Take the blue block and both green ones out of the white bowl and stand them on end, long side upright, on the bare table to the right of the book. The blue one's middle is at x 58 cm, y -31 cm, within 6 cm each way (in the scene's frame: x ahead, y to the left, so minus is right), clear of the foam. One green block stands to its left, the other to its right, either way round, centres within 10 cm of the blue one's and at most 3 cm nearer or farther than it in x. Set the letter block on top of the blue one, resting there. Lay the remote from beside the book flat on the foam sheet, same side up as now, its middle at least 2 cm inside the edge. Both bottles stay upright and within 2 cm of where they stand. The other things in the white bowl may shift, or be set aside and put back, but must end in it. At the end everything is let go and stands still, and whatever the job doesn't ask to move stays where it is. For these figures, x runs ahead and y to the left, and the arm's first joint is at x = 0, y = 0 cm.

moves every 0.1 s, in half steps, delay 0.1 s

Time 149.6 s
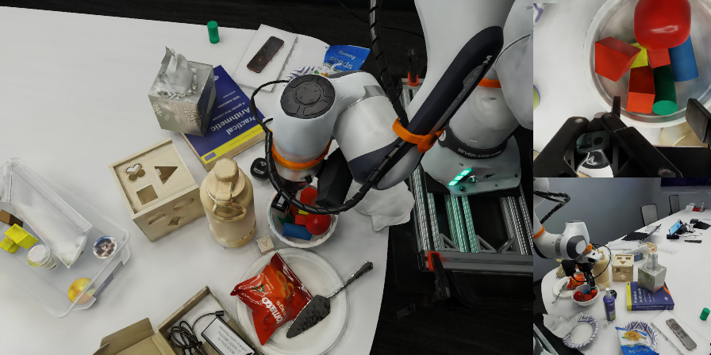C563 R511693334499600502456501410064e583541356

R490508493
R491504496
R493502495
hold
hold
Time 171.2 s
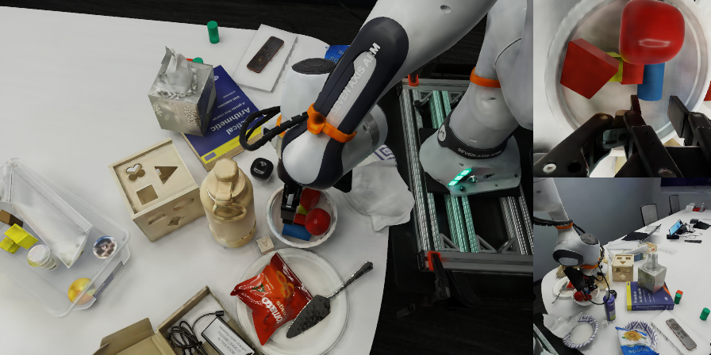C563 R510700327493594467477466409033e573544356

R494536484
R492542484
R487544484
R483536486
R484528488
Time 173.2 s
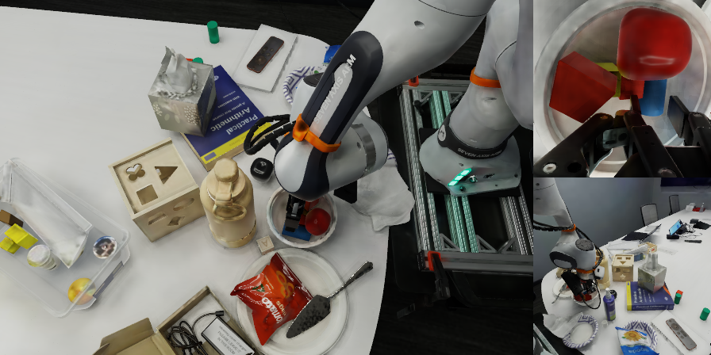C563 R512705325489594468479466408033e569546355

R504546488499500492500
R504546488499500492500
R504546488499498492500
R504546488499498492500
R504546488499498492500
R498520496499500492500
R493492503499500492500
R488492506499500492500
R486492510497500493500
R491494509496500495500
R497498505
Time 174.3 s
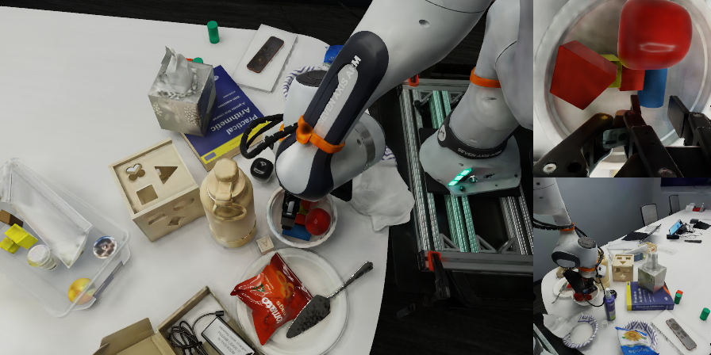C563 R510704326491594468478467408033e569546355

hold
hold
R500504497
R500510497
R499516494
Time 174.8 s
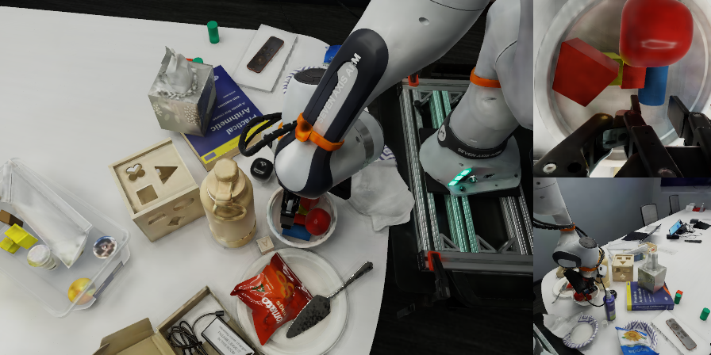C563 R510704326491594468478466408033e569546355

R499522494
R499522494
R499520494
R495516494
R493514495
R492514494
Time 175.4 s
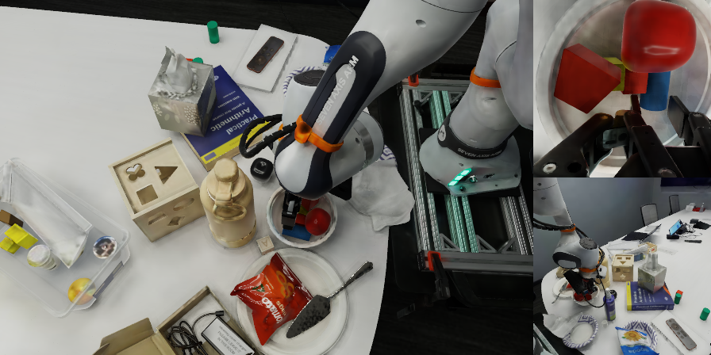C563 R511705326492594467478467408033e568547355

R492514494
R492512494
R493512495
R494508498
R496504499
R497500500
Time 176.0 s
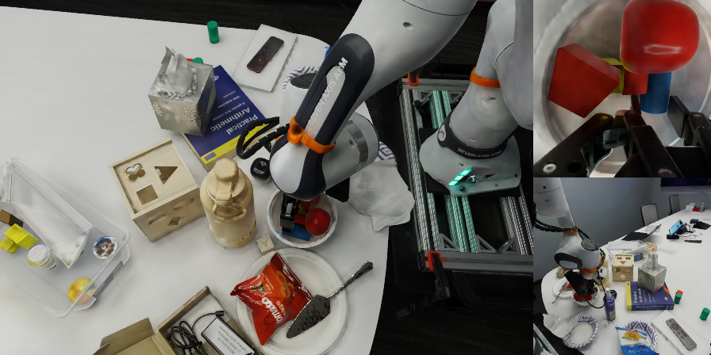C563 R510707325493594466478465409033e565548356

R499496502
R499496502
R500496503
R500496503
R500496503
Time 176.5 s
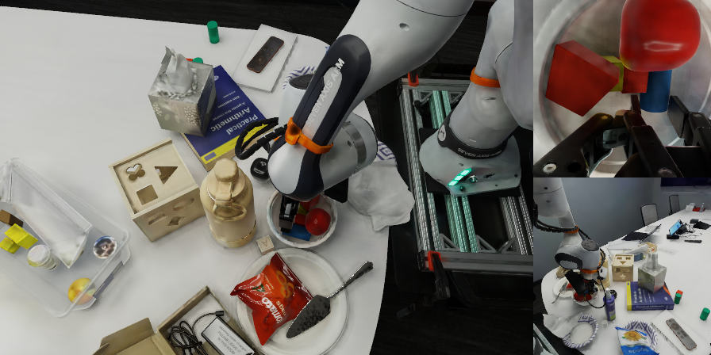C563 R509707325493594466478466409033e565548356

R502496501
R502496501
R502496501
R502496501
R502496501
R502496501
R502496501
R503498500
R504498501
R504500501
R504500501
R511500498
R515500496
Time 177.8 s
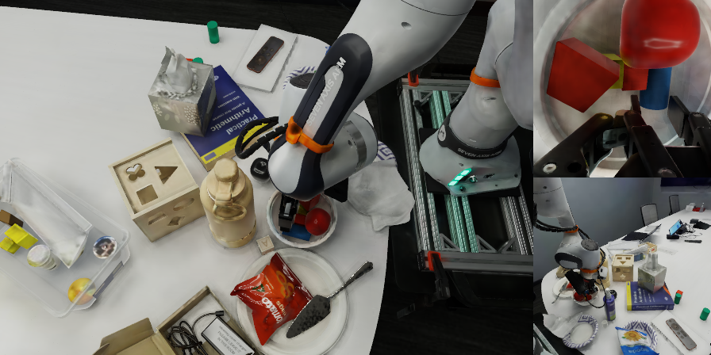C563 R509706325492594467478466409033e565548356

R519500494
R520502489
R516502487
R513504489
R509508491
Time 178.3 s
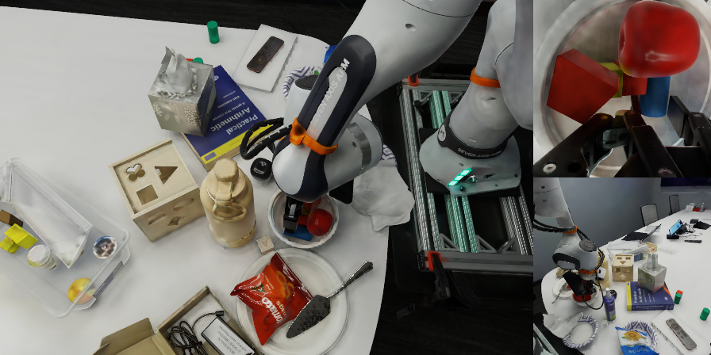C563 R512707324493594466477466409033e566547355

R505512493
R502516494
R500520493
R502526494
R501532496
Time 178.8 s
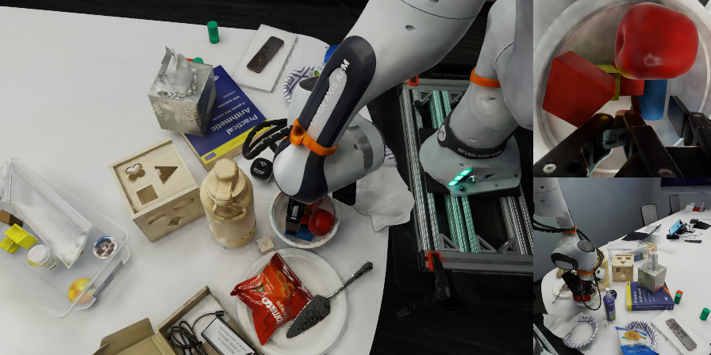C563 R513707324492594466477465409033e566548355

R499530494
R495528494
R491522491
R489520492
R489518492
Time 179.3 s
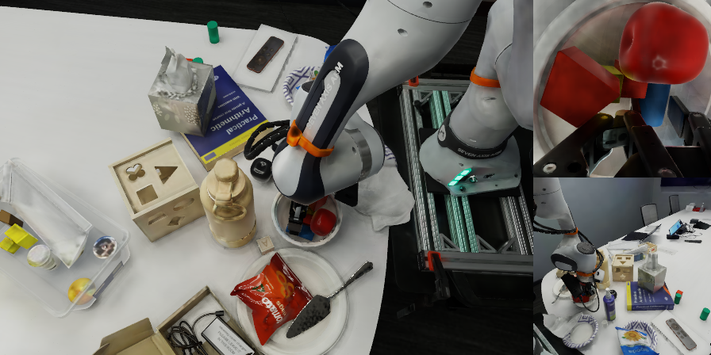C563 R514708324493594467477466409033e564549355

R490518493
R490516493
R493512495
R495506497
R497502498
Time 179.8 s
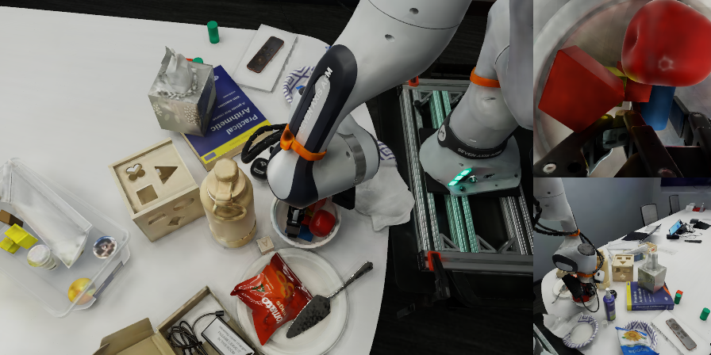C563 R513711323493594467478466409033e562550355

hold
R500496500
R502496501
R502496501
R502496501
R502496501
R502496501
R502496501
R502496501
R502496501
R502496501
R502496501
R500496503
R500496503
R502496501
hold
R503500502
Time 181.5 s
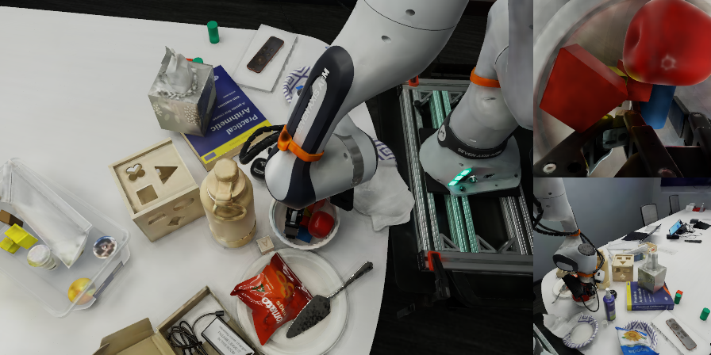C563 R512711323492594467478466409033e561550355

R504500501
R504500501
hold
hold
hold
R501500498500500500467
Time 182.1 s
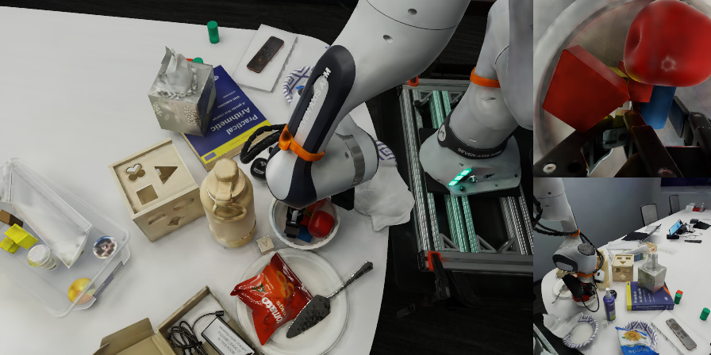C563 R513711323492594467478466409033e561550355

R501500498500500500467
R500502500500500500469
R500502500501500498472
R500502500500502500472
R500502500500500500472
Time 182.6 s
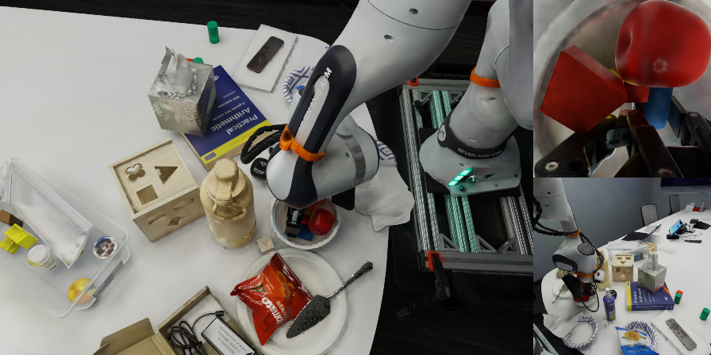C563 R513710323492594467478466409029e562550355

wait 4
R490484510
R481468521
R478438528
R481412531
R492382529
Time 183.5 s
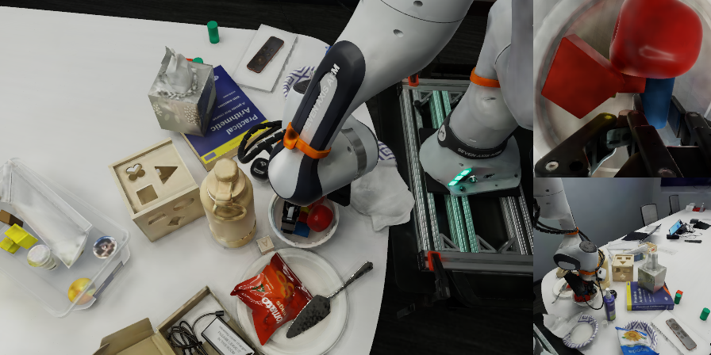C563 R510707325492594467478466408028e565548356

R504360525
R513388519
R518424516
R518462513
R515488510
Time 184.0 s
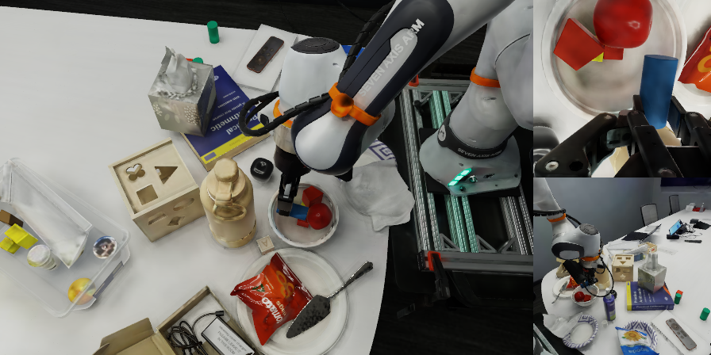C563 R509690328491594467478465409028e585540356

R505498506
hold
R492500497
R492500494
R492500494
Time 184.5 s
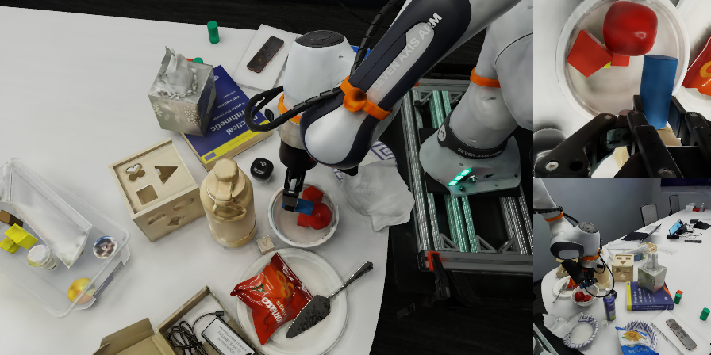C563 R511689329492594467478466408028e589539356

R492500494
R492500494
R493500493
R496502495
R498504496
R500504497
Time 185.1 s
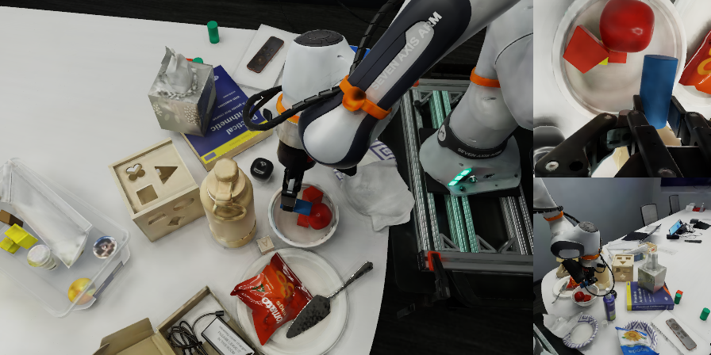C563 R510688329492594467478466409028e588539356

R500504497
R500504497
hold
hold
hold
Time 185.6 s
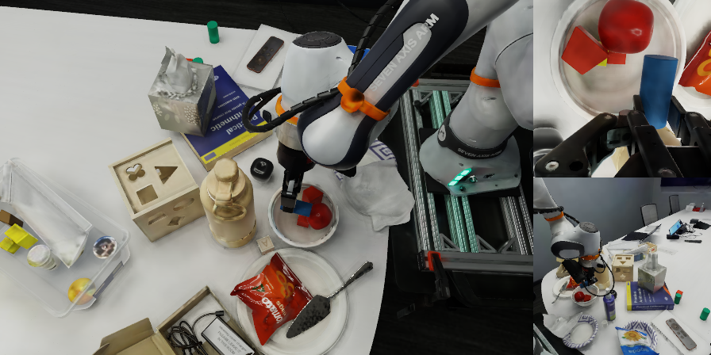C563 R510689328493594467478466409028e588540356

hold
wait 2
R484496533501516496490
R471492565499532492490
R449488613499556484490
R436484648497574480490
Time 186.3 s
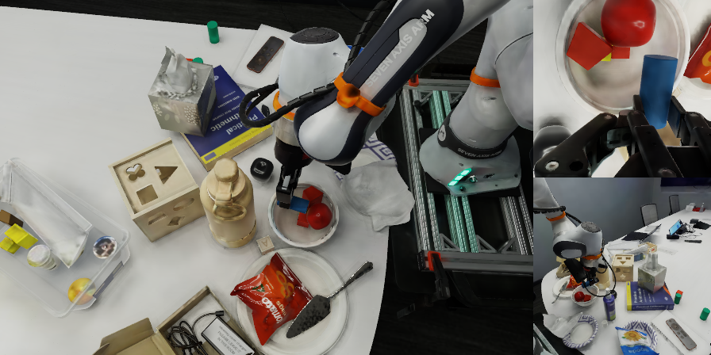C563 R507688333491594468469467411028e587540357

R433484671497584476490
R435484677500586473490
R441486676504588471490
R446488673505592469490
R454492654505594469490
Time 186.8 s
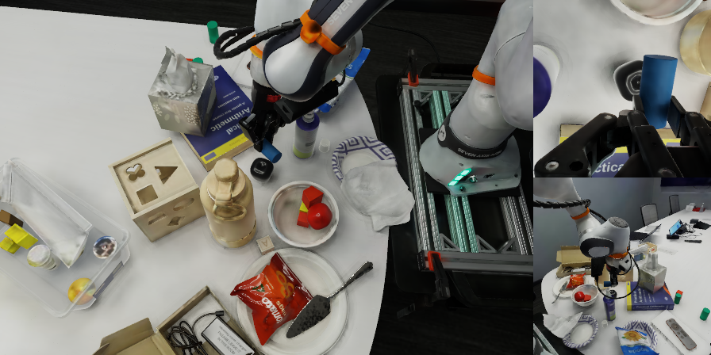C563 R495684365488596475424475440028e584540364

R462496640506596470490
R470504611510598473490
R478510590514598473490
R487518560516592474490
R491522540516588477490
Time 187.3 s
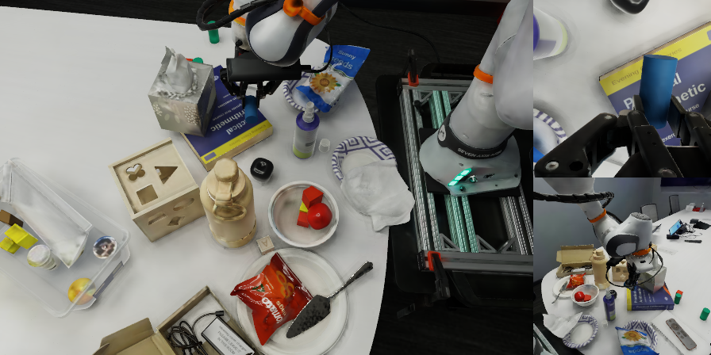C563 R489684391493599490400494502028e577543370

R494544525512562484490
R496564517508540489490
R496576512503520492490
R495580511502510497490
R494568508
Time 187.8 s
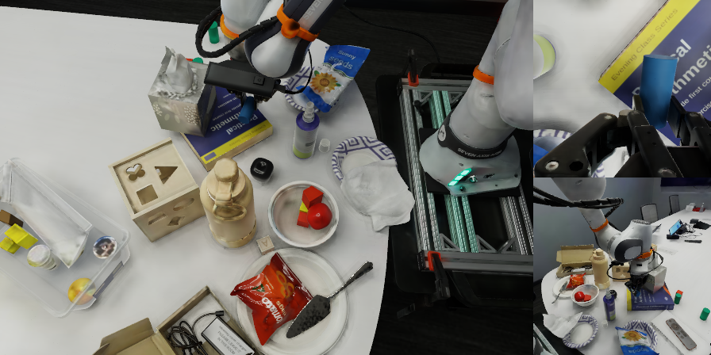C563 R489694394499600496404500529028e569546372

R494554505
R493532503
R493514503
R494502501
R494498501
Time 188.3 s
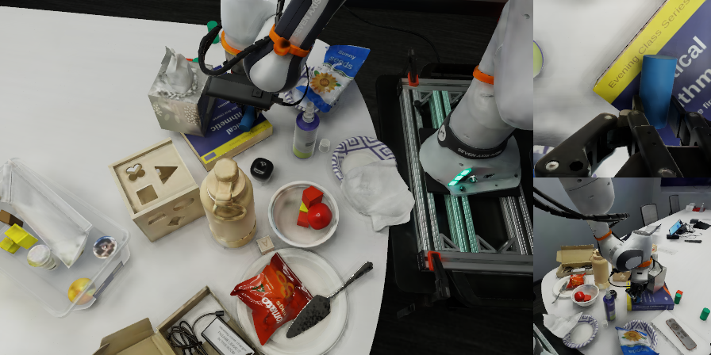C563 R488700394500600496405501530028e563549374

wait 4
R500502500
R500504500
R500504500500500500514
R502504501500500500513
R502504501500500500513
